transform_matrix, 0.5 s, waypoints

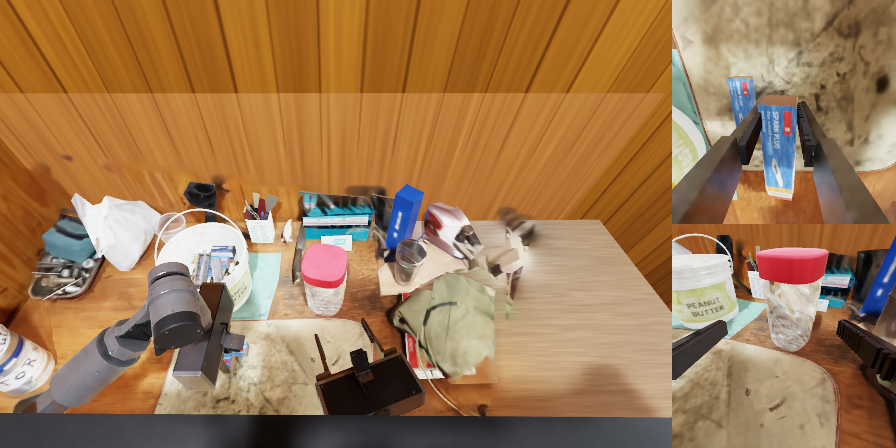R 412 -14 146, 90 32 -29, 34 -94 -1, 92. L 375 219 85, 0 -1 -100, -100 -1 0, 25. Base. Head 0 48. Camera 145 1 760, 67 0 -74, 0 -100 1
right matrix: 0.278 0.337 0.900 0.412 0.092 -0.941 0.324 -0.014 0.956 -0.007 -0.292 0.146; gripper: 0.092
left matrix: 0.006 -1.000 -0.004 0.375 -1.000 -0.006 -0.009 0.219 0.009 0.004 -1.000 0.085; gripper: 0.025
base: 0.000 0.000 0.000
head: 0.000 0.839

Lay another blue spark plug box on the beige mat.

right matrix: 0.278 0.337 0.899 0.412 0.091 -0.941 0.325 -0.014 0.956 -0.008 -0.293 0.146
left matrix: 0.004 -1.000 -0.001 0.355 -1.000 -0.004 -0.001 0.214 0.001 0.001 -1.000 0.026; gripper: 0.010
head: 0.000 0.837
